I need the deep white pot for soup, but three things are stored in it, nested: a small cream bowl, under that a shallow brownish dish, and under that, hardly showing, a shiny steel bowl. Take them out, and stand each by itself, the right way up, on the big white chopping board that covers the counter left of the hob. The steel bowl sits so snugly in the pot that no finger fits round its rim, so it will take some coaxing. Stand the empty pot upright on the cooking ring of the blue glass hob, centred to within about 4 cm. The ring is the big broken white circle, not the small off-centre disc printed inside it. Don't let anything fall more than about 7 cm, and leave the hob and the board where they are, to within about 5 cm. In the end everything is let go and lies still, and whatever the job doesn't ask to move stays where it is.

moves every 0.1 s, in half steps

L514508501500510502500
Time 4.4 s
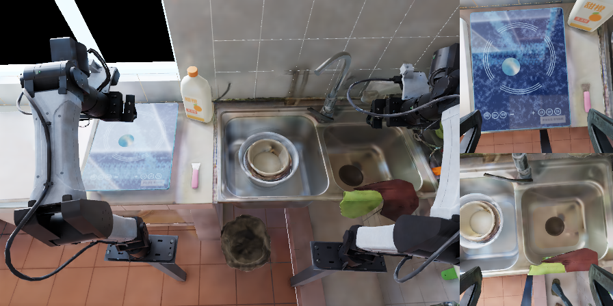C558 R602632357501588547600500497098 L426636365502590545600500497098

L530516502500520504500
L560534503503542508500
L583540505505558514500
L599542506511572515500
L603538510515580517500
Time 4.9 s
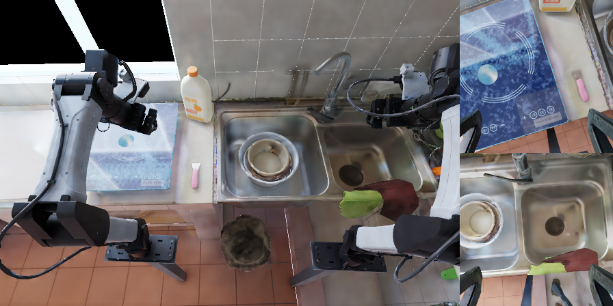C558 R602632357501588547600500497098 L438645365509591539596503471098

L605540511517582517500
L607542513517584517500
L610542515517586517500
L610544515515586515500
L612552519513586515500
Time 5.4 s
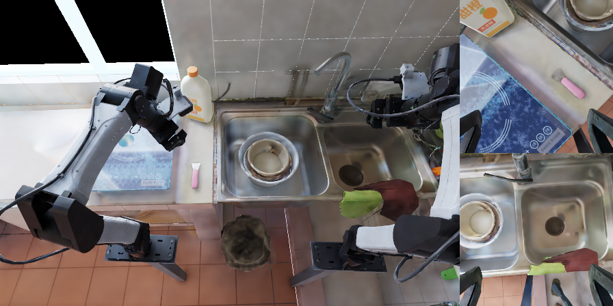C558 R602632357501588547600500497098 L461656365521591535562515423098

L614560517509586515500
L616562514507588515500
L617560512509588513500
L613562509509590513500
L613562507509590511500
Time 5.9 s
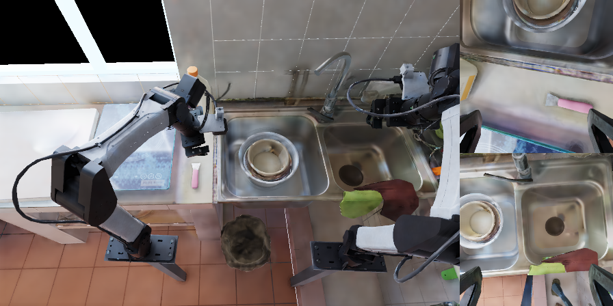C558 R602632357501588547600500497098 L480669367525594525517521404098

L613566507507590509492
L617570508507588507492
L619578508508586505476
L621590504508584505480
L610594501506578505474
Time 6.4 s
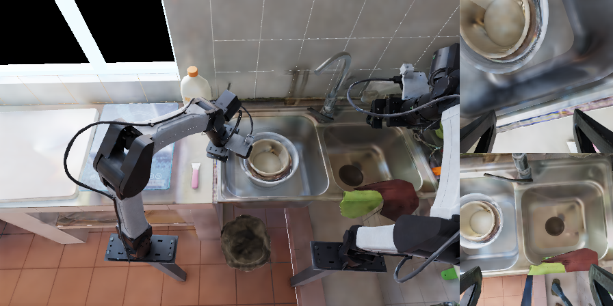C558 R602632357501588547600500497098 L502691367524597510460519411068

L602594502506572503484
L587578503506562501481
L576566502504554500489
L560546501504544498489
L550534498502536498495
